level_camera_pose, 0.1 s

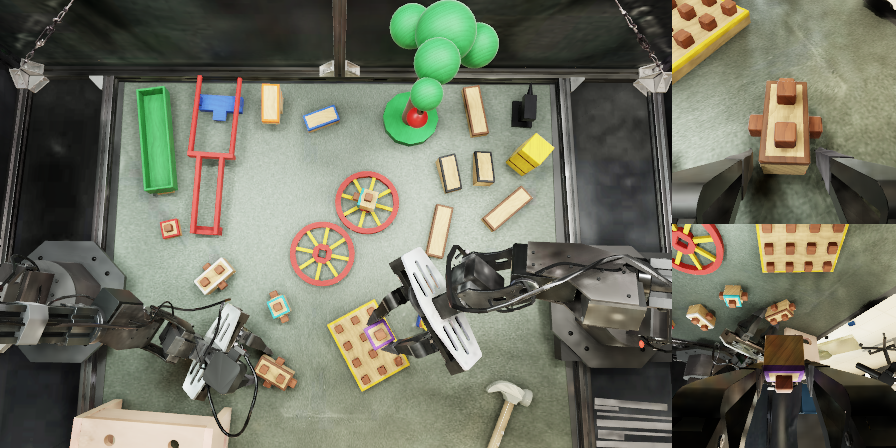R 57 645 -52, -59 73 -34, 48 -2 -88, 31. L -134 845 -120, 67 65 -36, -46 -1 -89, 42. Camera 861, 0 99 15, 100 0 0
R514661237441573466548498412031 L466711220567565464454499411042

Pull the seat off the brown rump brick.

R514664233448577462561502421000 L466707220567565464454499411044
